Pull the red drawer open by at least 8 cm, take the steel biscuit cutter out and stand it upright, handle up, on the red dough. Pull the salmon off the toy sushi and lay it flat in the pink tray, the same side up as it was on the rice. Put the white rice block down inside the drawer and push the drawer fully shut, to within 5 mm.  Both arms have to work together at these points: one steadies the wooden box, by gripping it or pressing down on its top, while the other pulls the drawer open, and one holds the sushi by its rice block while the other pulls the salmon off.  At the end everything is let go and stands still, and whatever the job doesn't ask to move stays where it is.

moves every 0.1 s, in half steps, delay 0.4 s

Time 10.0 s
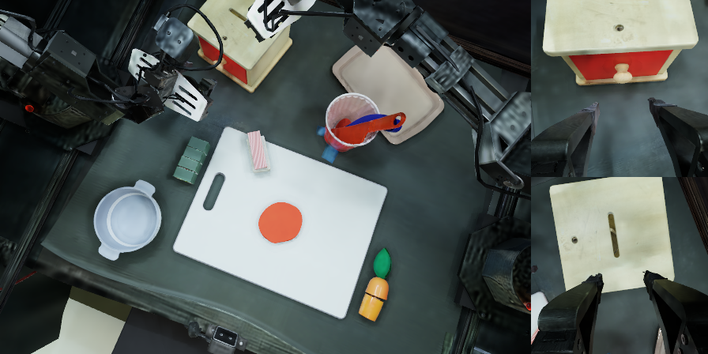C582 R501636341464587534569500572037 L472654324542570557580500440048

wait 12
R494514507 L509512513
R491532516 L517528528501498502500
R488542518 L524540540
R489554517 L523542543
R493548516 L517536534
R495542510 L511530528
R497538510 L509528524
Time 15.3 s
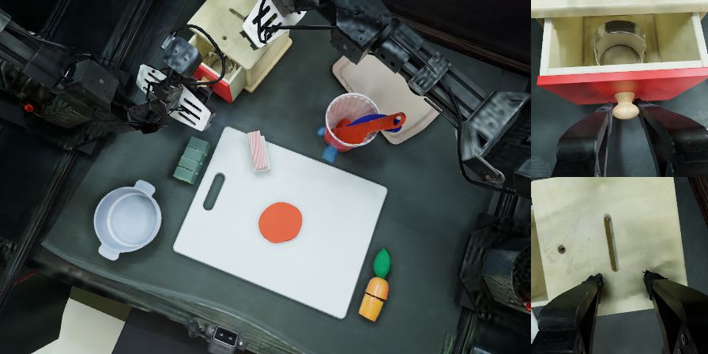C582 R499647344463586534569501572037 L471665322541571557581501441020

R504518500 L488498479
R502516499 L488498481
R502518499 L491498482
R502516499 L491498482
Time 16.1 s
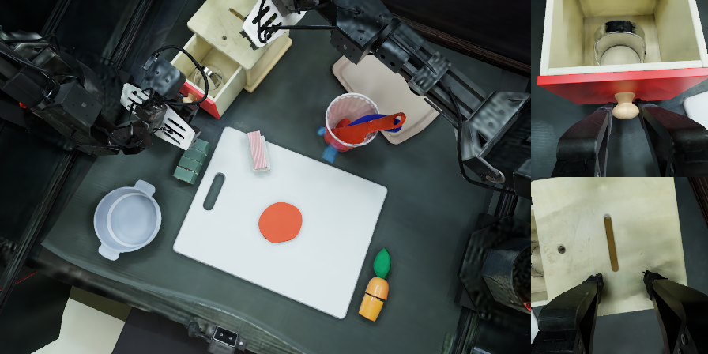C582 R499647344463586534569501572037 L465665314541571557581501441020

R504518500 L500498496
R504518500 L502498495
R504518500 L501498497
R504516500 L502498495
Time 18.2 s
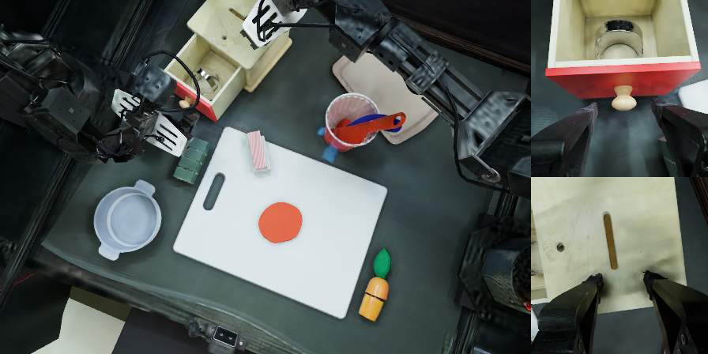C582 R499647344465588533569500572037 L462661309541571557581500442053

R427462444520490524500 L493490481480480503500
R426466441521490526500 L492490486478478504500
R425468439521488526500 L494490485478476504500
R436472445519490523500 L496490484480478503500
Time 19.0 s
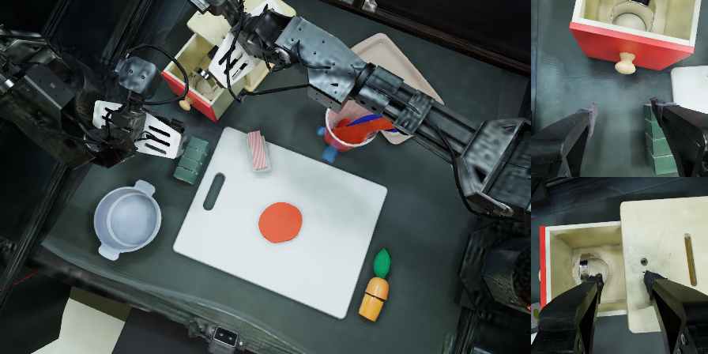C582 R480645330449576541563501578037 L457656301525585547592493462053

R489464489505498507500 L492488479475476503500
R493462492502498506500 L491488478470470505500
R493462492502498506500 L493486477468466506500
R493462494502500506500 L494486474468468506500
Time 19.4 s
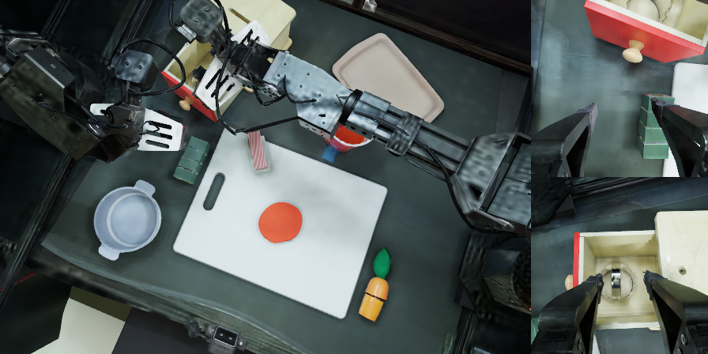C582 R473646324442569544560500580037 L455655298517591538597492477053

R493468494 L494486474470472505500
R496482495 L497488480477480502500
R495488493 L500490483479482502500
R496494495 L500490483481482501500
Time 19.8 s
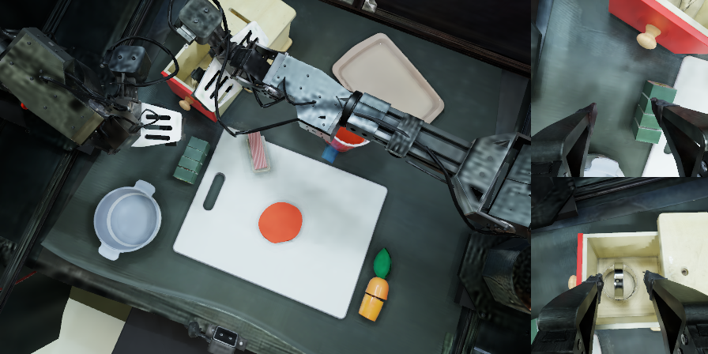C582 R473645324441568544560500580037 L453653295507597525600493496053

L499490485481480501500
L498490484482480503500
L497492486482482503500
L499494492487486501500
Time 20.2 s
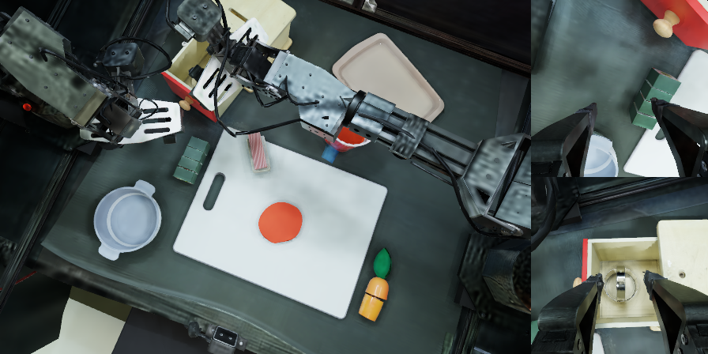C582 R473642323441567544560500580037 L451652292502599512599496509053

L501498497494492500500
hold
hold
hold
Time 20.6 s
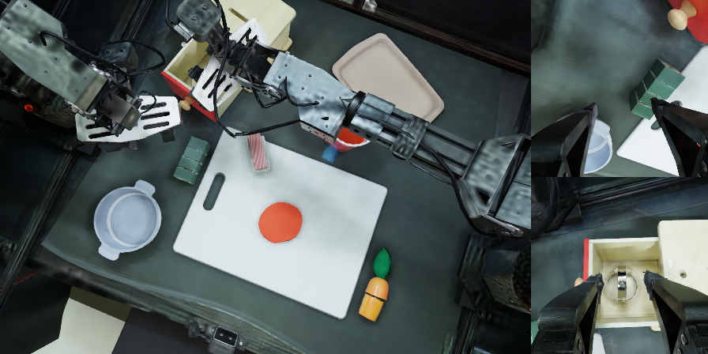C582 R472642323440567544560500580037 L451650289500600502598499520053

R495514504
R488528507502502499500
R485540510
R488560507499502498500
R491564504
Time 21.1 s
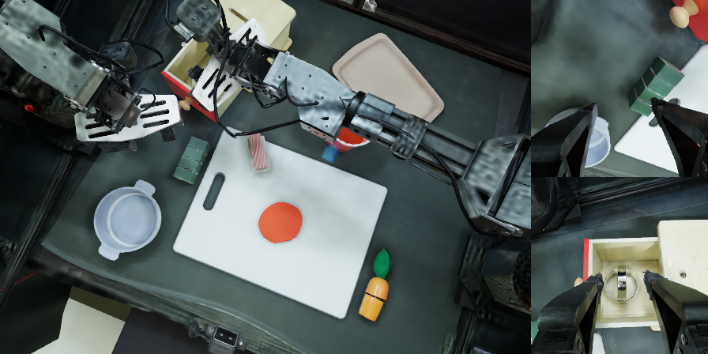C582 R472642323441567544560500580037 L451650289500600500598500521053

R491552504
R494550502
R494546502
R496546501
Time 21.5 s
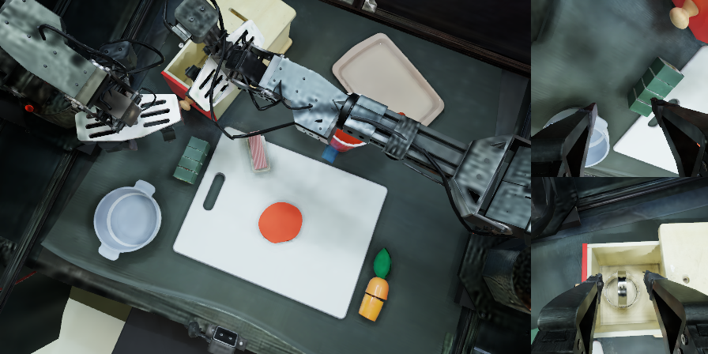C582 R471644324440566546561500579037 L451650289500600500598500522053

R496546501
R496548501
R496544501
R498538501
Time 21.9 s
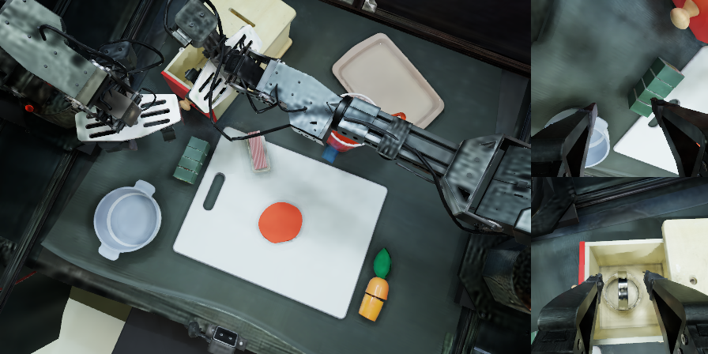C582 R470647325440565546561500579037 L451650289500600500598500522053

R498534501
R500530500
R500530500
R500528500
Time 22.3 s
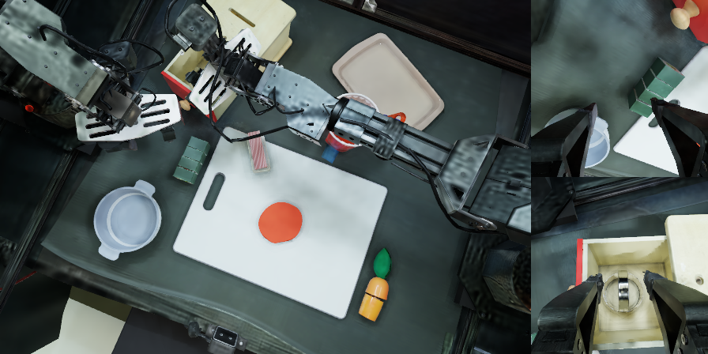C582 R470650325440566546561500579037 L451650289500600500598500522053

R500524500
R500514500
R501506502
hold
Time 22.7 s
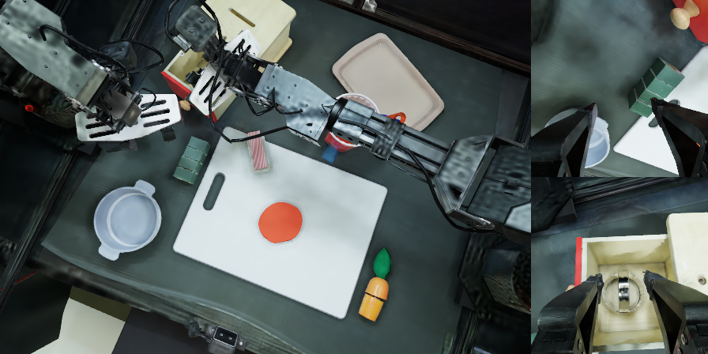C582 R469652325440566546561500579037 L451650289500600500598500522053

R500504500
hold
hold
hold
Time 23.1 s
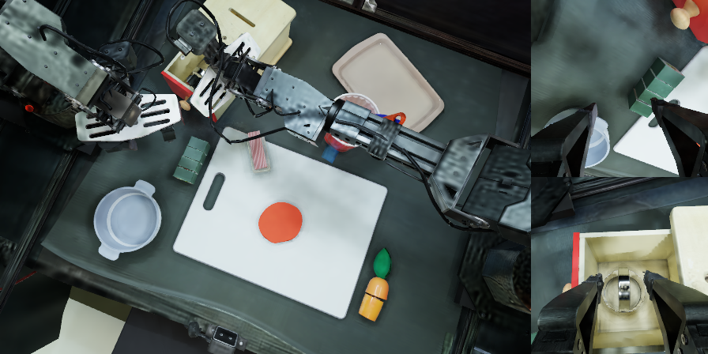C582 R469654325441566546561500579037 L451650289500600500598500522053

hold
R505504496
R506502493
R506504493
R504500494
R505496496500500500464
R504496494500500500464
R501488497501500502478
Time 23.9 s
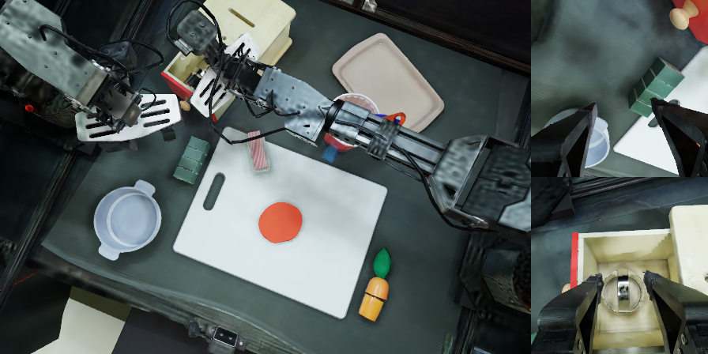C582 R469654325441566546561500579037 L451650289500600500598500522053

R500486500501500502489
R497486499501500502489
R498486501501500502489
R498462501
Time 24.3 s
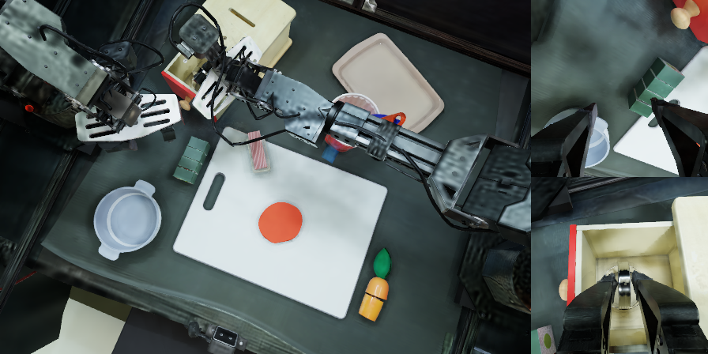C582 R470656325442567546561500579012 L451650289500600500598500522053

R501440502
R496418501
R494404502
R495402504
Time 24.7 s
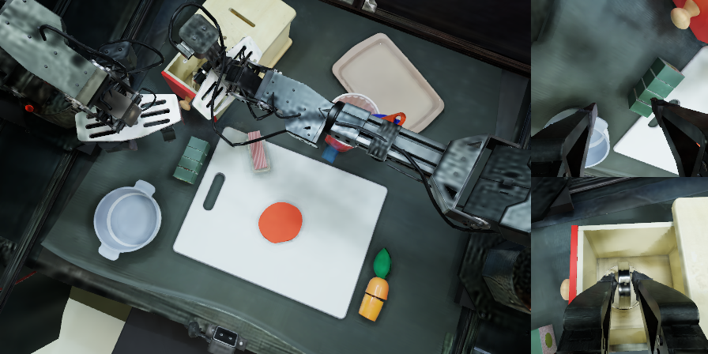C582 R470655324442567545561500579012 L451650289500600500598500522053

R498404501
R500402494503502501490
R501402491
R500432494
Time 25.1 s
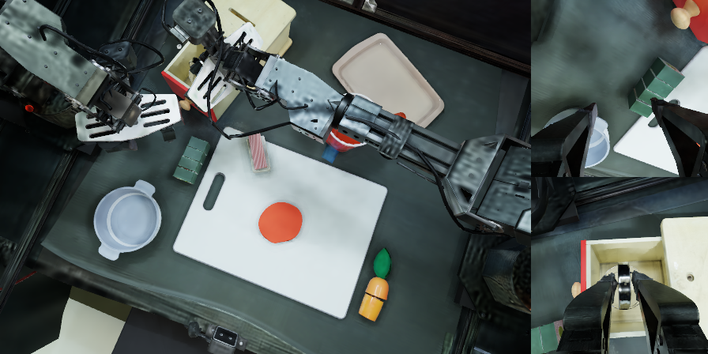C582 R471644324442568545562500579012 L451650289500600500598500522053

R513460472501504504490
R526474451503508503490
R534482431503508501490
R522492446
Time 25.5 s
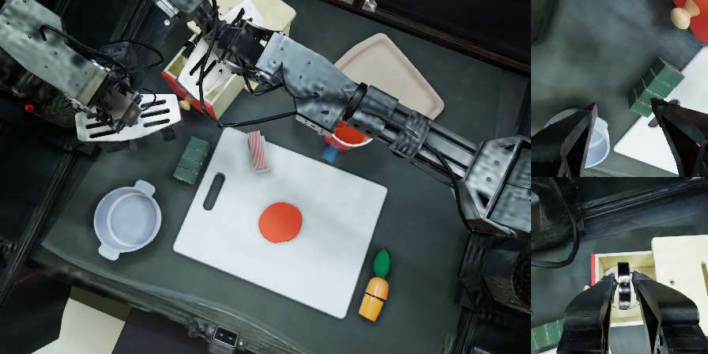C582 R471629323443568546562500578012 L451650289500600500598500522053

R526500449502506499490
R536508450501510497490
R539506436501510497490
R523508448
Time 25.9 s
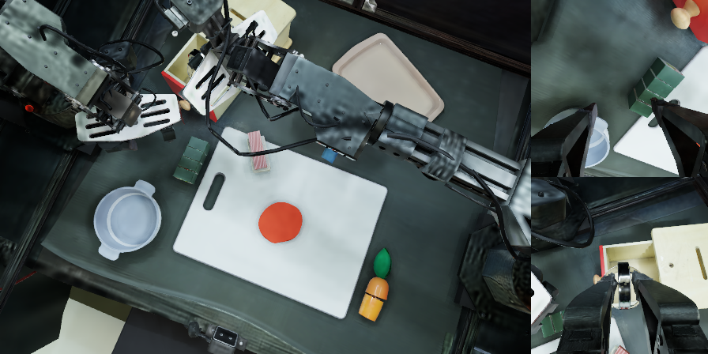C582 R475624314443566549566501575012 L451650289500600500598500522053

R526514449503506497490
R533524447503510497490
R539526436503510497490
R526522451502504495490
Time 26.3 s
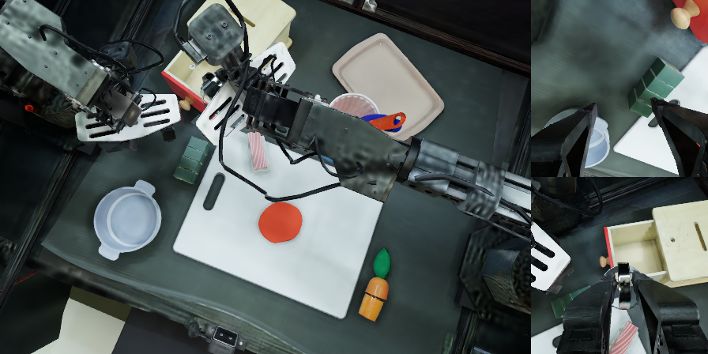C582 R481623304446566552570502571012 L451650289500600500598500522053

R525530454502506495490 L515500501
R534540455500512496490 L532500499
R539546440502512495490 L545502500
R527538453502506493490 L538500498
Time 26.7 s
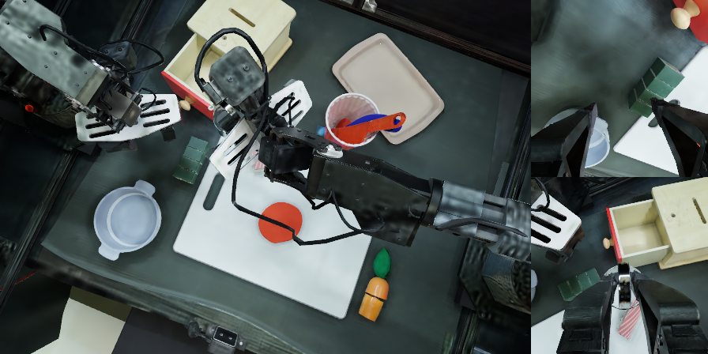C582 R487624294449566555574502567012 L451650289500600500598500522053

R526542456503506492490 L551498500
R532548455502510493490 L568498499
R538554443502510493490 L582500501
R526540456502506495490 L562500500
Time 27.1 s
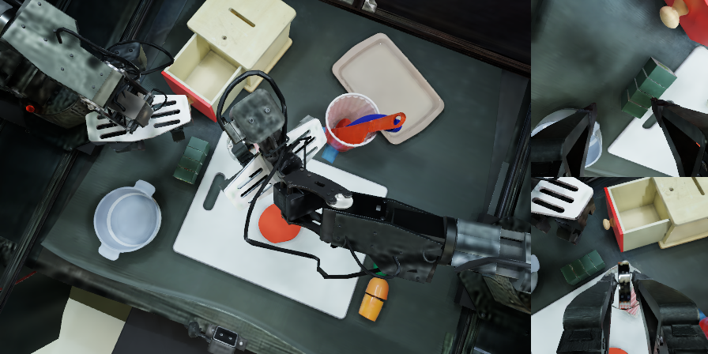C582 R492627285452566558579503562012 L455651289499600501597501522053

R527542458503508492490 L566498498
R533548453503510492490 L574500497
R538552443503512492490 L588500500
R528544457503508492490 L567498502
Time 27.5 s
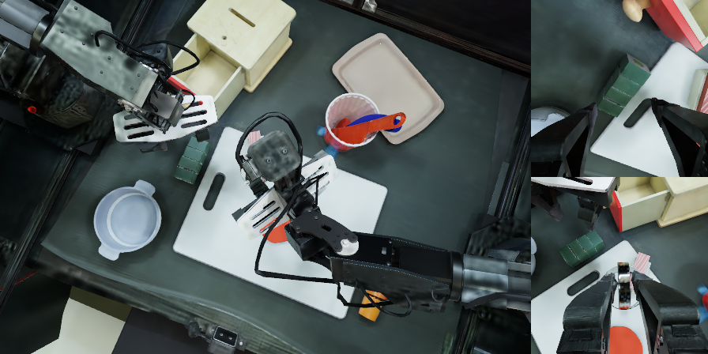C582 R497632275456566561582503557012 L465651289499600501597501522053

R526546462504506494490 L563498502
R528552468503506492490 L565496501
R528554466503506492490 L565496501
R523548470503504492490 L556496502
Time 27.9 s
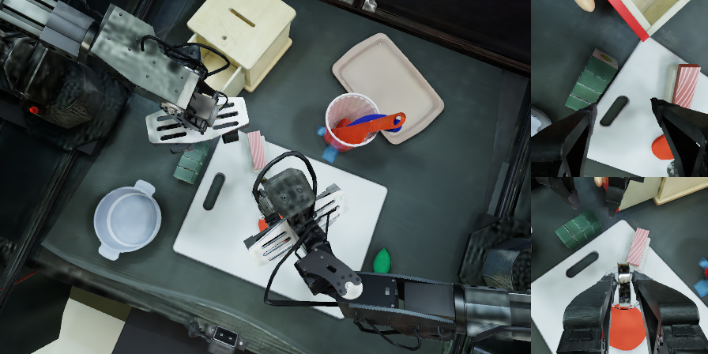C582 R502637266459566563585503552012 L477652289499600501597501522053

R520544479503502492490 L543494501
R517544489505500492490 L535494502
R514544492505500492490 L533494502
R512544493505500490490 L530492501
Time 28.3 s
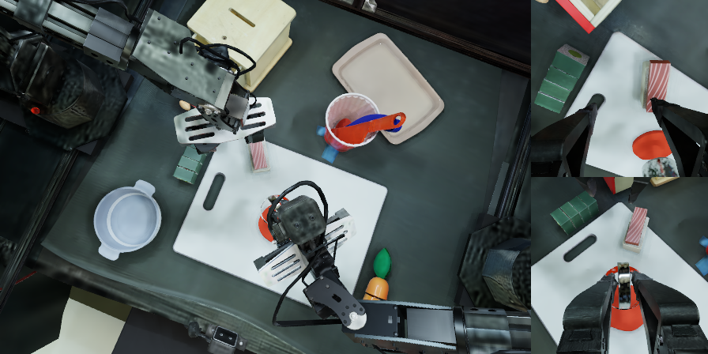C582 R506642259461566565587504548012 L487653289499600501597501522053

R510546494505500490490 L527492503
R511546496505500490490 L524490501
R511546496505500490490 L524490501
R511546496505500490490 L524492501
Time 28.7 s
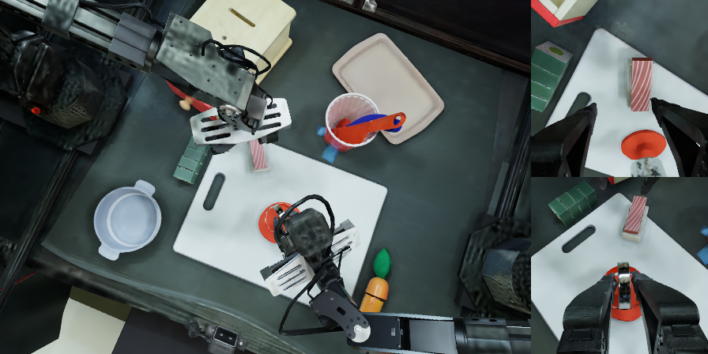C582 R508645256461565565588504548012 L492654289498600501597501522053

R509542496505500490490 L520492503
R511538500504500488490 L516490502
R508532503505500490490 L511488502
R508534505505500490490 L508488503
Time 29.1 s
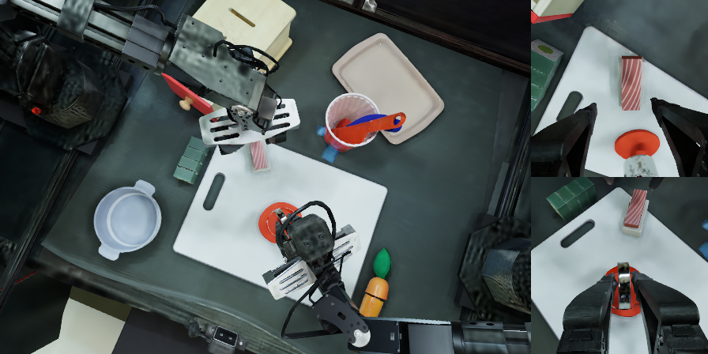C582 R509647254461565565588505548012 L495654289498600501597501522053

R508534505505500490490 L507490502
R508532503505500490490 L505490502
R506522504503500492490 L505490502
R503514503 L504492500
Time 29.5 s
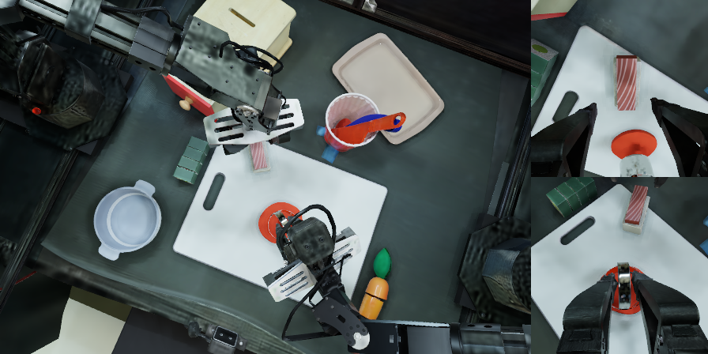C582 R509648254461565565588505548012 L496654289498600501597501522053

R501506502 L502494499
L501496497
hold
hold
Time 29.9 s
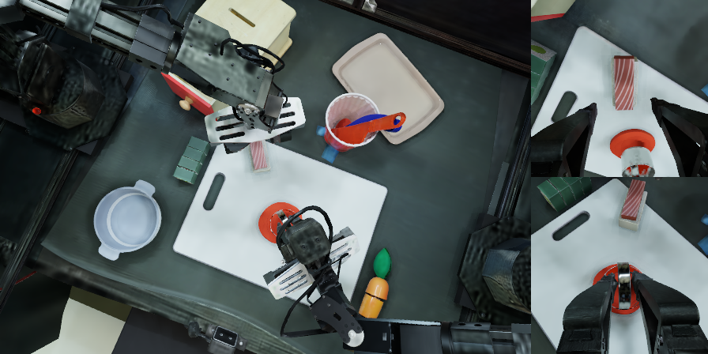C582 R510651254464566566588501548012 L497654290499600501597501522053

hold
hold
hold
R494506500 L502522499
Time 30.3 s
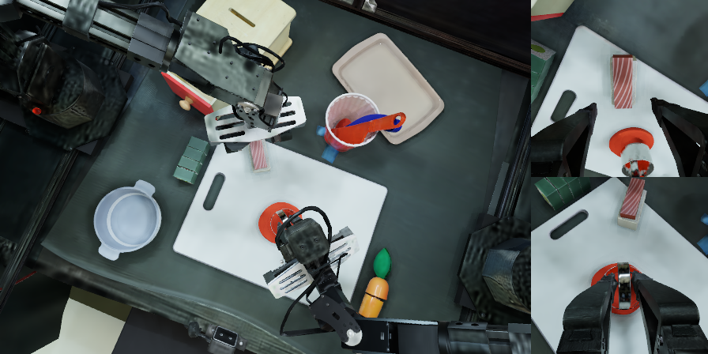C582 R510652254464566566588500548012 L497653290500600500597500522053

R487510501 L502546499500504500500
R485512501 L500562500
R484506502 L494566502
R485504501 L491560504
R488500502 L491546504
R487496501 L487542505
R491496504 L489538504
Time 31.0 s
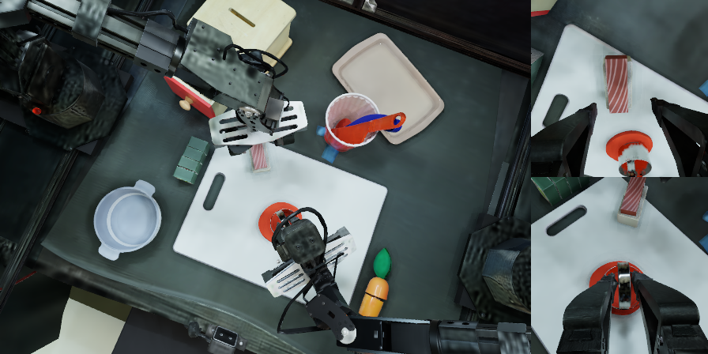C582 R509655254465566567588498548012 L499658289502600500598498521053

R490494502 L489536504
R493494503 L489534504
R491494504 L487536505
R492496501 L487534505
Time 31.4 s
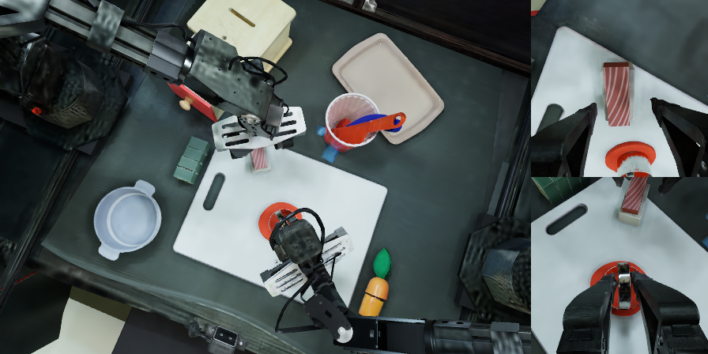C582 R509656254465566567588497548012 L499663289502600499598498520053

R496496501 L487530505
L487526505
L487520505
L487518505
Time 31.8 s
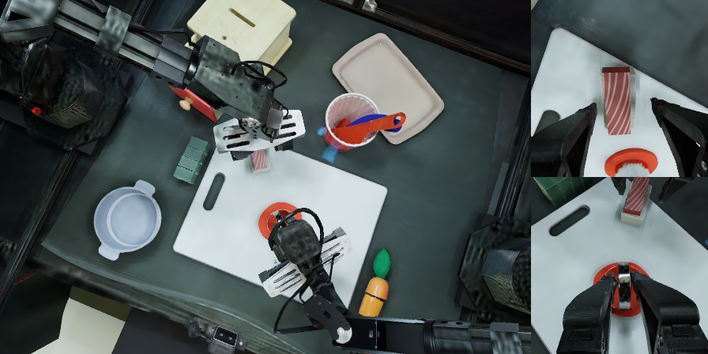C582 R508655254464566566588499548012 L499667289502600499598498520053

L487518505
L487518505
L487518505
L491512504
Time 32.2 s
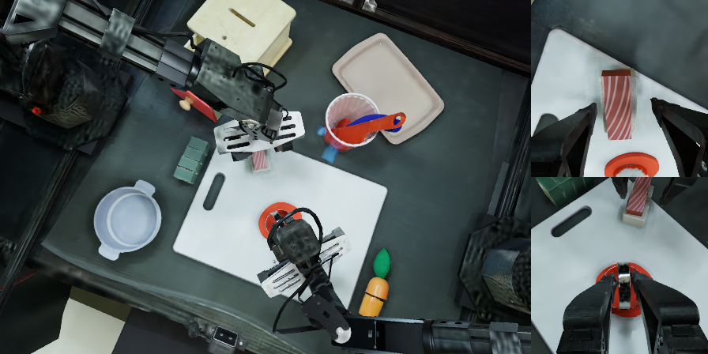C582 R507655254464566566588499548012 L499668289502600499598498520053

L494506502
L496504501
hold
hold
hold
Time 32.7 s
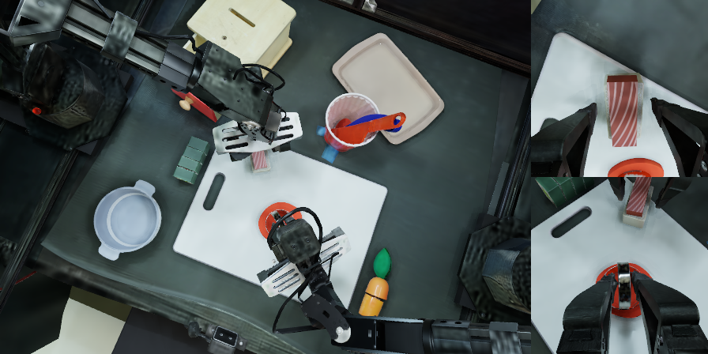C582 R507655254464566566588499548012 L498670289500600500598500520053

hold
R499502498
R500506500
R500504500
R500506500
R502508499499500498515 L502498499500500500460
R503506501499500498515 L503498501500500500460
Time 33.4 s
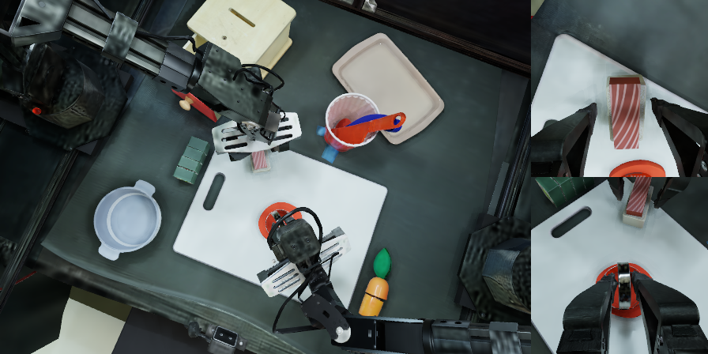C582 R507655254464566566588500548012 L498670289500600500598500520053

R500506500499498498512 L501500502500500500460
R501506502 L500500500500500500465
R503506501 L501500502500500500465
R503504501 L500500500500500500465
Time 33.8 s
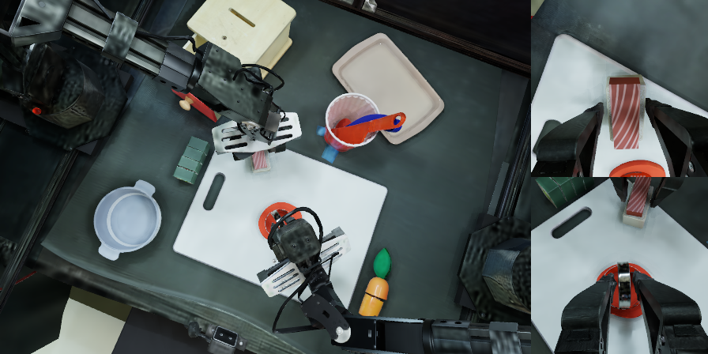C582 R507655254464566566588500548019 L498670289500600500598500520037

hold
R500480506 L500480500
R499460513 L501460502
R494432541503504503519 L502428510499494498490
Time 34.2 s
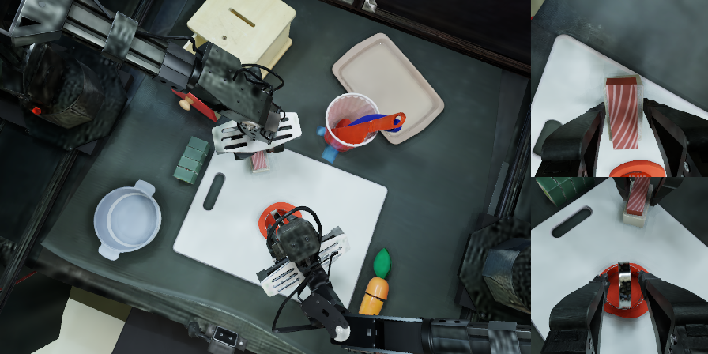C582 R507656254464566566588500548025 L498670289500600500598500520035

R486410559505506507519 L505402518499490496490
R483418573505508509510 L502404527498484494490
R483432577505508509500 L500418534500480496490
R484446575505508509500 L499430537500478496490
R482450569506506510500 L500444528499482496490
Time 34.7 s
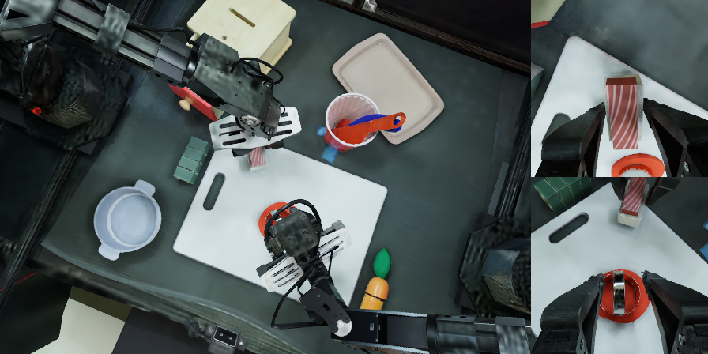C582 R507651258466566567588497548038 L496664291498600501598502522035

R482456560505504509500 L502454523498486494490
R485460549505502507500 L502464516499490496490
R485468540504502505500 L504468511499490496490
R487474528504502505500 L504474505499492496490
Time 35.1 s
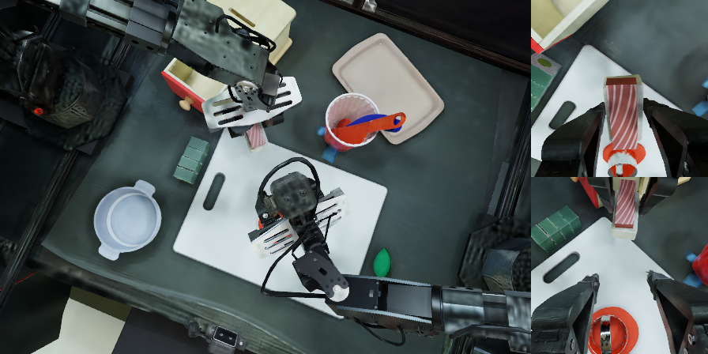C582 R505642271468563570590497543044 L495652297498600501595502532035

R487480522 L504480500499496496490
R491484521503500503500 L506484498
R490482519 L507486495
R490486519503500503500 L507486497
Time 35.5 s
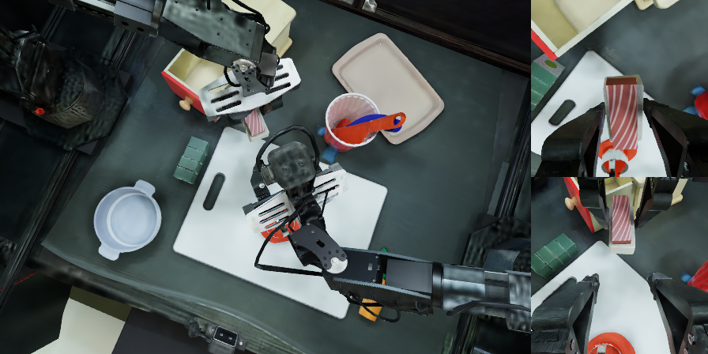C582 R504638280468561573591499541044 L495648301498600501592502538035

R491486516 L507486497
R491486516503502503500 L507486497
R491484516 L505488496
R493488509 L501494497
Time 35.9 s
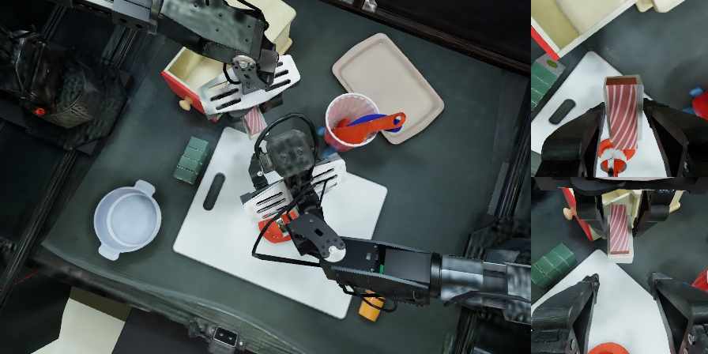C582 R503636283468560573591499540044 L495647301498600501592502539035

R494490507
R495492504
R494490502
R494488502
